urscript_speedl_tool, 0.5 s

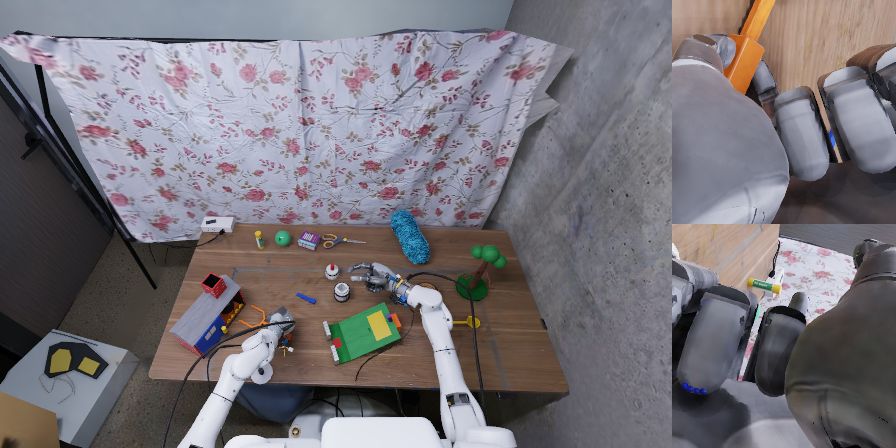R 62 1034 660, -98 6 -20, 13 -56 -82, 47, tips -62 -140 231, -59 -196 231, -26 -143 131, -7 -150 124, 12 -154 121. L -225 1235 552, -56 77 29, 46 1 89, 15, tips -50 153 224, -51 177 225, -20 146 129, -1 149 124, 18 153 119. Camera 1251, 0 75 66, 100 0 0

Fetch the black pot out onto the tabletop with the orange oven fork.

speedl(in_tool([0.000, 0.000, 0.000, 0.00, 0.00, 0.00]), a=5) # right
rq_move(126) # right
set_thumb([0.000, 0.000, 0.000]) # right
set_index([0.000, 0.000, 0.000]) # right
set_middle([0.000, 0.000, 0.000]) # right
set_ring([0.000, 0.000, 0.000]) # right
set_little([0.000, 0.000, 0.000]) # right
speedl(in_tool([0.041, 0.000, -0.048, -0.01, 0.00, 0.00]), a=5) # left
rq_move(255) # left
set_thumb([0.000, 0.000, 0.000]) # left
set_index([0.000, 0.000, 0.000]) # left
set_middle([0.000, 0.000, 0.000]) # left
set_ring([0.000, 0.000, 0.000]) # left
set_little([0.000, 0.000, 0.000]) # left
